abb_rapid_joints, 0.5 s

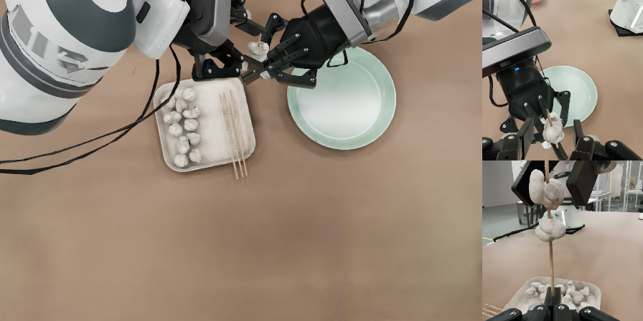R joints 35 32 -3 -129 91 101 -160, 275 -53 97, -47 86 -21, 88 48 -1, 3. L joints -52 10 -13 -129 -90 162 115, 278 -51 202, -3 -72 -70, -100 6 -2, 44. Camera 1 -1 858, 19 -5 -98, 0 -100 5
T_ROB_R: MoveAbsJ [35.3,31.9,-2.9,-128.5,90.5,101.5,-159.6], vmax, fine, tool0;
T_ROB_R: g_MoveTo 2.5;
T_ROB_L: MoveAbsJ [-51.5,10.5,-12.5,-128.6,-90.4,161.8,114.6], vmax, fine, tool0;
T_ROB_L: g_MoveTo 44.3;

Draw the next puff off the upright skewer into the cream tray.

T_ROB_R: g_MoveTo 0.1;
T_ROB_L: MoveAbsJ [-51.5,11.1,-12.8,-128.2,-88.1,162.2,111.6], vmax, fine, tool0;
T_ROB_L: g_MoveTo 43.8;
